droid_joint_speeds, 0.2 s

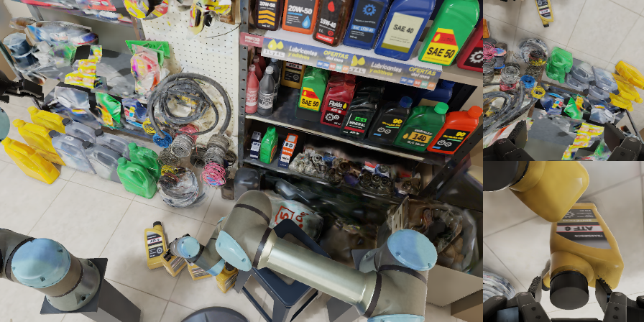R joints 154 0 69 -189 -99 15, 259 262 223, 34 37 -87, -74 67 0, 64. L joints 72 -127 113 -104 -83 -16, 372 532 1026, 49 -2 -87, -1 100 -3, 88. Camera -293 -24 1635, 59 -2 -81, -3 -100 0

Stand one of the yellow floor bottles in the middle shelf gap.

[0.01, -0.02, -0.01, 0.03, -0.03, 0.05, 0.75, 0.00, 0.00, 0.00, 0.00, 0.00, 0.00, 0.00]
